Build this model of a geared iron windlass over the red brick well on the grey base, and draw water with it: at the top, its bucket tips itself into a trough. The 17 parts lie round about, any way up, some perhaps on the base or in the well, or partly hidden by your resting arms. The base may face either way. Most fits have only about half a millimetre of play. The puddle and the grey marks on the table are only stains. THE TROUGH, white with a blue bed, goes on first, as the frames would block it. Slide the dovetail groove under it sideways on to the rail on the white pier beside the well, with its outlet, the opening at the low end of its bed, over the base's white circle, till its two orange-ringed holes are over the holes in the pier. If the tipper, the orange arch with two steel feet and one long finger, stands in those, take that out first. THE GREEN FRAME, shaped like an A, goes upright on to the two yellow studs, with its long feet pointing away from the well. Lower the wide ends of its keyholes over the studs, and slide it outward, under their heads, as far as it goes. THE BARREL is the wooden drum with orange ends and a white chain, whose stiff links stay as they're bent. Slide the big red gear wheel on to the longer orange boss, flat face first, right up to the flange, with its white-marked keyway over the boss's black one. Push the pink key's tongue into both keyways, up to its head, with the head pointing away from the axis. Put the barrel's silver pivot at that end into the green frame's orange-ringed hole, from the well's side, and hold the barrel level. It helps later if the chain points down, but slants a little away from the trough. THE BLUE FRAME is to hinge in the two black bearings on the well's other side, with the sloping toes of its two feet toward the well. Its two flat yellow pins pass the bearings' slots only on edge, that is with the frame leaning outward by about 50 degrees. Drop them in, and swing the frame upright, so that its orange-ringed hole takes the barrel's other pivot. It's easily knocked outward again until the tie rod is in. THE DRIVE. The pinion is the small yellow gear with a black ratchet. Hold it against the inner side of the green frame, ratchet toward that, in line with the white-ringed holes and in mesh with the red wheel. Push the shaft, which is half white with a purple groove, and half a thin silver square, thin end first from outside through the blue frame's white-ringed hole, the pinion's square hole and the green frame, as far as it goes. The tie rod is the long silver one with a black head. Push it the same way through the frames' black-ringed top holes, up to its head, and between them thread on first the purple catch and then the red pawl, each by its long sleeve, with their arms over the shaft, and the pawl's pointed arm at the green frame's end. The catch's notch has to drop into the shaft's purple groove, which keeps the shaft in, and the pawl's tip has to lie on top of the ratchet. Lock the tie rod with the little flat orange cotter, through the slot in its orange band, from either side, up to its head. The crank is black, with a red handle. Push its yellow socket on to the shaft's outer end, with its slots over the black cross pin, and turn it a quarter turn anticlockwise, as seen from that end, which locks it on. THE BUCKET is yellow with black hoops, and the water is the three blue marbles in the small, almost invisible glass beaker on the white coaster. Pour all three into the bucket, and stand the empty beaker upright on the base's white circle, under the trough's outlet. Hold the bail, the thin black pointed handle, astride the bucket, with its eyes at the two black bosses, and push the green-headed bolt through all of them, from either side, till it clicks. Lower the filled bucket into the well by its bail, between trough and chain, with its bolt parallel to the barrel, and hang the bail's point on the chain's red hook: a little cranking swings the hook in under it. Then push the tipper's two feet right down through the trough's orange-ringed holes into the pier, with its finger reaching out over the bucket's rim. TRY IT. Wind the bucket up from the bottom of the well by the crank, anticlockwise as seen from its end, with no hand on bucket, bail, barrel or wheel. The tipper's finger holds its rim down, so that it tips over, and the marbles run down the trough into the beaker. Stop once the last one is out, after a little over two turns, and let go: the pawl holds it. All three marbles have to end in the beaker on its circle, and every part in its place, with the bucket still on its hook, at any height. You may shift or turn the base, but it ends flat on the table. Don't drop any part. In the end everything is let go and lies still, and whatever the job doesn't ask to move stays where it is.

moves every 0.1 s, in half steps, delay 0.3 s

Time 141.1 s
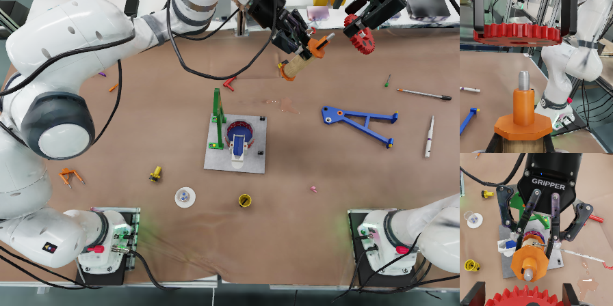C571 R559595353449586500526515595071e646565249 L548615352575544450458474413036e413594301

R462492513
R464494510
R478494504
R483500501
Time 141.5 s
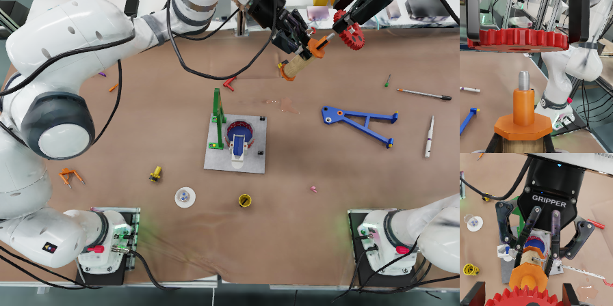C571 R553594355449586499524515596071e643565252 L548615352575544450458474413036e413594301

R489506498
R491510496
R488514497
R491512496
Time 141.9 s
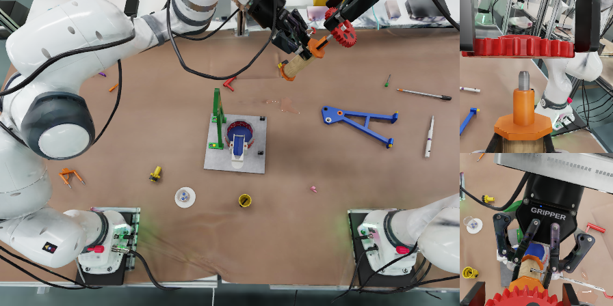C571 R550594356450586499523515596071e640565255 L548615352575544450458474413036e413594301

R491514496
R490518493
R493516493
R496512492
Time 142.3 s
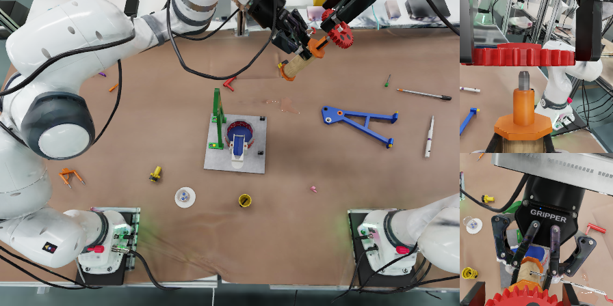C571 R548595357450586499523515596071e640565256 L548615352575544450458474413036e413594301

R498508492
R500506493
R501506491
R501506491
